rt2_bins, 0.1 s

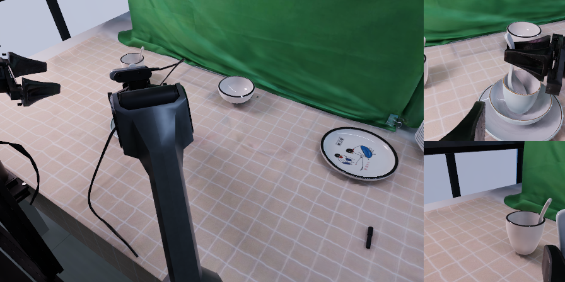R 366 166 152, 62 79 0, 79 -62 0, 14. L 180 229 228, 89 -34 -30, -36 -93 0, 95. Camera -111 -401 604, 60 41 -69, 57 -82 0

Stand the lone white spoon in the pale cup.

0 128 128 125 128 128 128 255 128 128 128 128 128 128 8
